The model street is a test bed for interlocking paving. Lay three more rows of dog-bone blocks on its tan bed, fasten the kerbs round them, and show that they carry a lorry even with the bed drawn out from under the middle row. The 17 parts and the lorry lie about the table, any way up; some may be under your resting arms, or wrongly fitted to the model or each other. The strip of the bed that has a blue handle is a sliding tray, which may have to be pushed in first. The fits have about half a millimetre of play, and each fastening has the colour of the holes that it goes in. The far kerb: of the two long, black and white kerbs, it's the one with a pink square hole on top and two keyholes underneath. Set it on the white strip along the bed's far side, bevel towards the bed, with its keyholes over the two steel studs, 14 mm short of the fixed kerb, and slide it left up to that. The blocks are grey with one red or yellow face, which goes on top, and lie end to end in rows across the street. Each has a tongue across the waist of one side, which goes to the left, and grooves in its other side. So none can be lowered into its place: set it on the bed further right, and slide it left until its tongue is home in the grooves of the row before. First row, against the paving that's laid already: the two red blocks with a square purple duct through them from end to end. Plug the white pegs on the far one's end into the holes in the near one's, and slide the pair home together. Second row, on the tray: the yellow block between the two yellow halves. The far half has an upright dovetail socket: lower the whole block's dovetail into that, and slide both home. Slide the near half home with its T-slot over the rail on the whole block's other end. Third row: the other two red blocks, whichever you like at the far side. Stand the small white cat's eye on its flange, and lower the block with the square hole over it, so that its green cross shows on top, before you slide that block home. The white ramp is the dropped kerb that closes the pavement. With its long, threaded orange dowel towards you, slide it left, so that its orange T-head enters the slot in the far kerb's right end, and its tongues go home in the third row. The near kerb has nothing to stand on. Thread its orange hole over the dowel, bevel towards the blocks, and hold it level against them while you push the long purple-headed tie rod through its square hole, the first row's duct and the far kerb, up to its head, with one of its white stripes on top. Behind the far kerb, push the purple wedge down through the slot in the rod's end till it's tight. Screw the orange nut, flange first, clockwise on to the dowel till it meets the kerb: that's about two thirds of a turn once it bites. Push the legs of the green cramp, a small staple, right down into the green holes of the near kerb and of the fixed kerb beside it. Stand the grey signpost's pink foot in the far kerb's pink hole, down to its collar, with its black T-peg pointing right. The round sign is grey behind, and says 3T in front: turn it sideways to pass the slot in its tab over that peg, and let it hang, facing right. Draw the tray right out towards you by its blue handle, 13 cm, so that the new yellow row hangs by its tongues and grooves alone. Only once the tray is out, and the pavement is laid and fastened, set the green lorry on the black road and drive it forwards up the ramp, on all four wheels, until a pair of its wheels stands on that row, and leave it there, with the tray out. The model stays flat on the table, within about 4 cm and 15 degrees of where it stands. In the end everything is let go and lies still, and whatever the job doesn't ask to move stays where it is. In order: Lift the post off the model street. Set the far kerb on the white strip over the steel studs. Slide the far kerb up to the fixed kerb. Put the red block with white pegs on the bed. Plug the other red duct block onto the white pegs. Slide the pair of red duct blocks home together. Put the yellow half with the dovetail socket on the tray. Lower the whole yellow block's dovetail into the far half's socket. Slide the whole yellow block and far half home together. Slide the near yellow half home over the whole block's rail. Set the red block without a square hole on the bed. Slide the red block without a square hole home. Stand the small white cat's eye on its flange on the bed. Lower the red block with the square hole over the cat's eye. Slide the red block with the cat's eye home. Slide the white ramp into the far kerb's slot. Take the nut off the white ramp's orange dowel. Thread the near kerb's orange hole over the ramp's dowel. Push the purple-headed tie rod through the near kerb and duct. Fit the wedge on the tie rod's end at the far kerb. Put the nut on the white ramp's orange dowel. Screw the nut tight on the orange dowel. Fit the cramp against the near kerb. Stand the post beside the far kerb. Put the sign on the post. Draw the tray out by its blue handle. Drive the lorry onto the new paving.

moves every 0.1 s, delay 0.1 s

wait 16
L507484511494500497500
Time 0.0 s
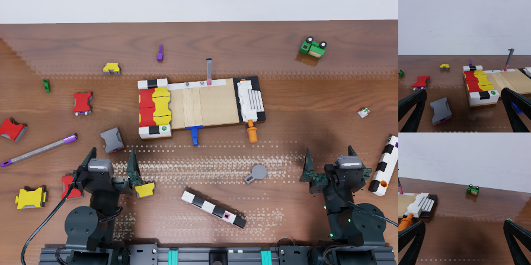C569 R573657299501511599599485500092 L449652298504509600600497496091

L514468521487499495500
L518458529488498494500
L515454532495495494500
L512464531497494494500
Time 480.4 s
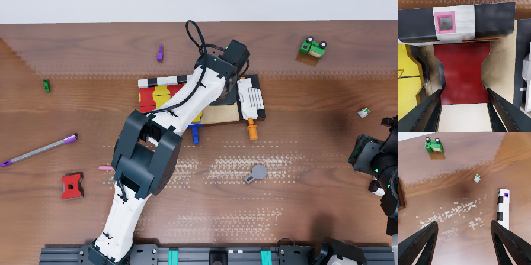C569 R594649298524570567594500467062 L509687348499596528600500504052

L495510502
L495510501
L496510500
L496510500
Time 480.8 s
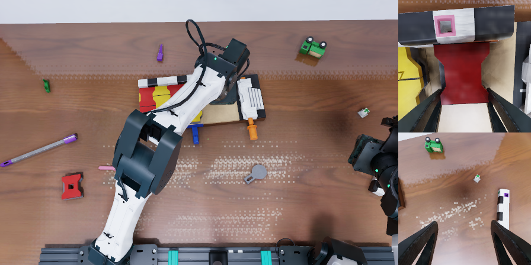C569 R594649298524570567594500467062 L509687348499596528600500505052

L496510500
L496510500
L496510500
L496510500
L496510500
L496510500
R493496510497492499500 L496510500498499500517
R487492520494484498500 L496510500498499500517
R483486528493480496500 L497495499498499500514
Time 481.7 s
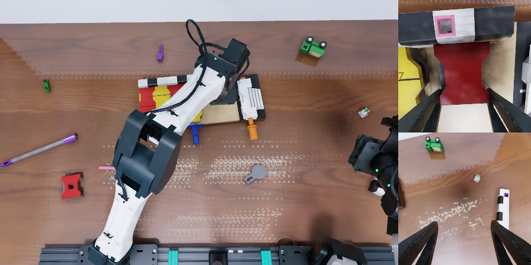C569 R594649299523571567595499468062 L509688348498596527600500505060

R480485530493477496500 L502473496500501500500
R483488523495481496500 L504467497
R483487523497481496500 L504457501503501499500
R481489524496480496500 L503449502504501499500
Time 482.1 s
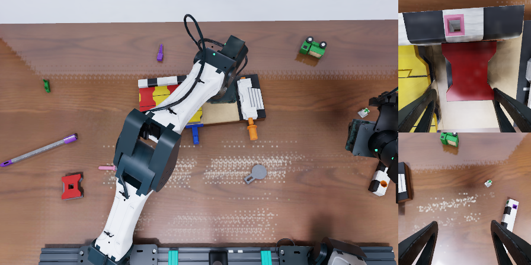C569 R590647307513577563599495486062 L508685348497597524600502506067

R482490522497481497500 L503452503505501498500
R482492522497481497500 L491457504506500498500
R481492521497481497500 L479459502506499498500
R480492524497480497500 L471453501507499497500
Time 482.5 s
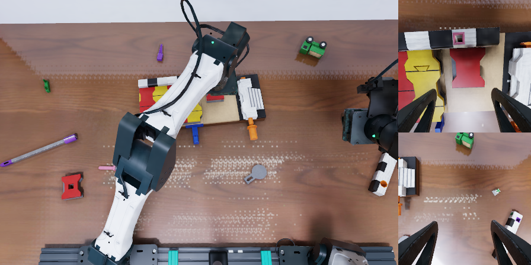C569 R586646314505580560600492503062 L507676349498597525600501507067

R479495523497480498460 L467446497508500497500
R479495523497480498460 L467445495509500497500
R478496523497480498474 L468449493509501497500
R483496517499485498492 L479462493507502497500
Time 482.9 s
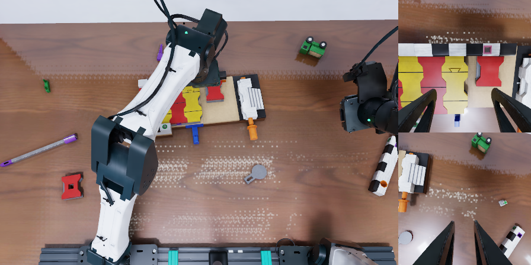C569 R581645321497583556597490520022 L494667351498596529599499511067

R482497517499485499500 L478465490507502497500
R480498518498484499500 L475466487507502497500
R477499523498481499500 L469462484507501497500
R481500516499485499500 L478463488507502498500
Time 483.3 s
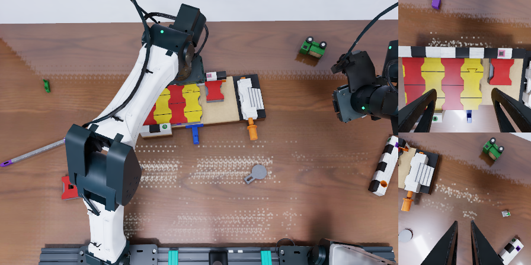C569 R577645327491585552594490533016 L485661350498594533599497513067

R481500516499485499500 L479464486507502498500
R479500517499484499500 L477468482507502498500
R475502522498481499500 L469467479508501498500
R480503515498485500500 L478469483507502498500
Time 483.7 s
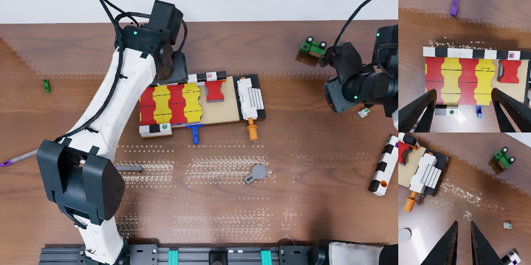C569 R572646332485586549588489546016 L475655348498593537599496516067

R479503515499485500500 L480469481508502498500
R477503516499484500500 L479473477508502499500
R473505520498481500500 L471473473508501499500
R478505514498485501500 L480474479507502499500
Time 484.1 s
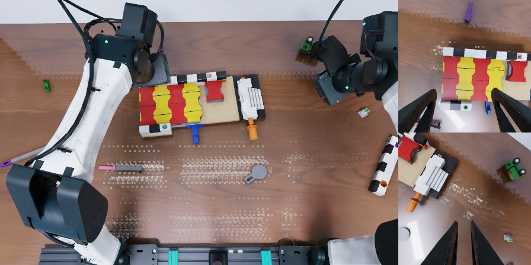C569 R567648337480588544582490557016 L465650344497591542598495518067

R478506513499484501500 L481475477507502499500
R475506514499483501500 L480480473507502500500
R471508518499481501500 L472480468508501500500
R477508513499485501500 L482479476508502500500
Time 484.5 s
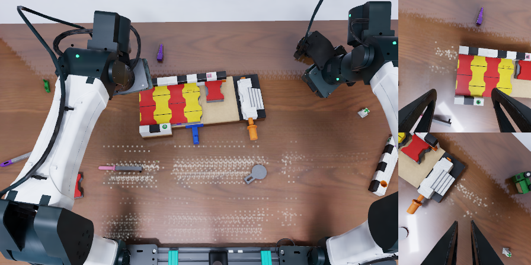C569 R562650342475589539573491568016 L455646338496589546598494521067

R476509511499485501500 L483481474508502500500
R474509512499483501500 L482486471508502501500
R469512516499481502500 L475487464508500502500
R476511511499485502500 L485485473508502501500
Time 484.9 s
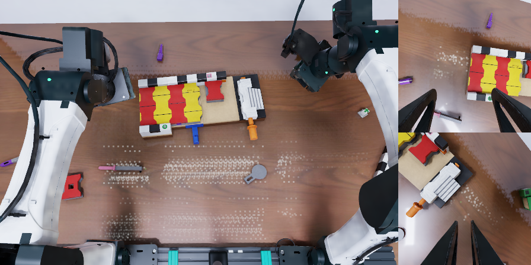C569 R556653346470590533563492577016 L446643332493586551597493524067

R475512509499485502500 L487488472508502502500
R473511509499483502500 L485494468508502502500
R467515512499481503500 L480496460508500503500
R474514508499484503500 L488492471507501503500
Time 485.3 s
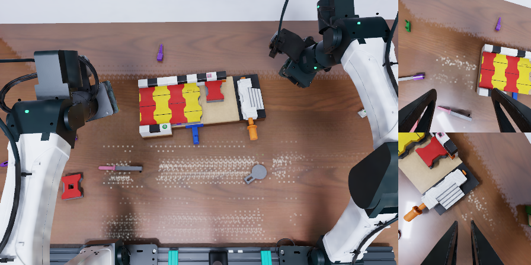C569 R550657350466590528552494585016 L437642323489582557596494527067

R474515507498484503500 L490495471507502503500
R472514507499483503500 L488502468507501504500
R466518510500481503500 L483506460508500505500
R472516504499485503500 L491500471507502504500
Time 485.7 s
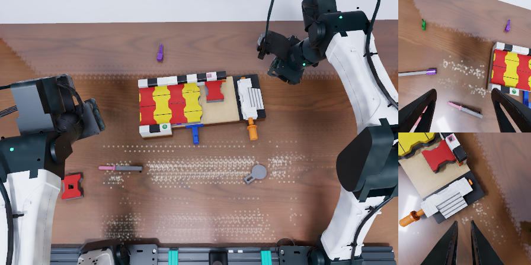C569 R544662353462590521540496591016 L430642314484578561595496530067

R472518503499485503500 L493504472507502505500
R472517503499484503500 L493510470507501506500
R467521505499481504500 L490515462507500507500
R472518502498485504500 L495508473506501505500
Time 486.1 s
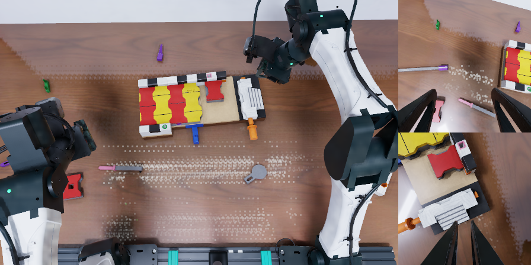C569 R537667355459590515527497596016 L424645304477572565594499534067

R470522500498484504500 L501504486503503503500
R469522500499483504500 L506502496502505501500
R466524500499482505500 L507502497502504501500
R474519497498486504500 L507502497502504500500
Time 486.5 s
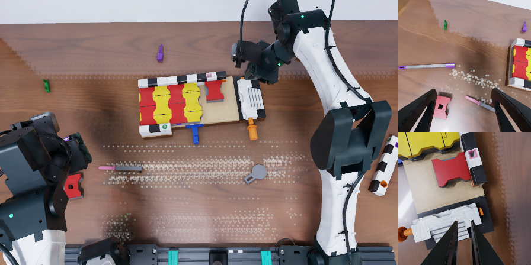C569 R530673356456589508514498599016 L422646300474570567593501536067

R478517496499487504500 L507501497502504500500
R480513498500489504500 L507501497502504500500
R479514497499489504500 L507501497502503500500
R479515495498490504500 L507501497502503501500
